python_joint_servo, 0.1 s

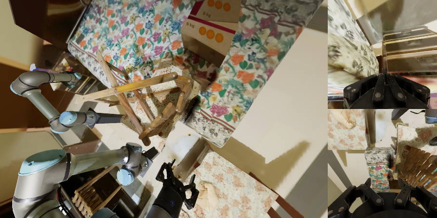R joints 23 -114 104 -92 -64 -62, 372 -584 1004, 47 2 -88, 2 100 3, 87. L joints 154 -25 90 -197 -89 0, 228 1132 458, 27 61 -75, -91 42 1, 0. Camera 555 -513 1458, -6 28 -96, 54 -80 -27
right.servo_j([0.402, -1.986, 1.821, -1.610, -1.117, -1.077])
right.gripper.move(0.087)
left.servo_j([2.687, -0.432, 1.565, -3.441, -1.560, -0.004])
left.gripper.move(0.000)

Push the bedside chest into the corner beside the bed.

left.servo_j([2.687, -0.434, 1.567, -3.433, -1.560, -0.005])
